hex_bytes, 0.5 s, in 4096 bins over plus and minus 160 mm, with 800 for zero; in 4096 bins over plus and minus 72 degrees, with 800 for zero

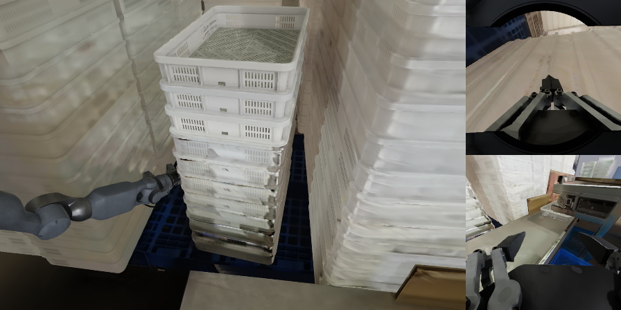R -80 690 -101, 86 28 43, 45 -2 -89, 98. L -204 894 1019, 57 26 78, 20 -96 18, 0. Camera 997, -3 63 78, 100 4 0

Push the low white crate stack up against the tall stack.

80080080080080080000065181B84C81F8457F2FEB
